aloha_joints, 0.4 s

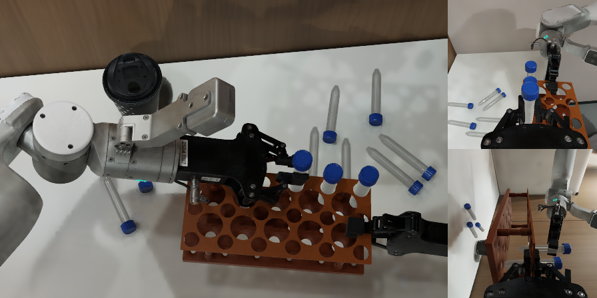R joints 35 65 -48 -90 -34 -57 -14, 437 -141 222, 24 97 0, -1 0 100, 4. L joints -93 28 103 -67 -85 -1 -58, 496 -72 272, -9 -96 -27, -100 9 1, 13. Camera 208 35 970, 42 -4 -91, -10 -100 0
[-1.620, 0.485, 1.803, -1.162, -1.491, -0.017, -1.012, 0.18, 0.614, 1.129, -0.832, -1.575, -0.590, -0.995, -0.250, 0.06]

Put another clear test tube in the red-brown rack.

[-1.596, 0.480, 1.814, -1.157, -1.477, -0.044, -1.007, 0.00, 0.614, 1.129, -0.832, -1.575, -0.590, -0.995, -0.250, 0.00]
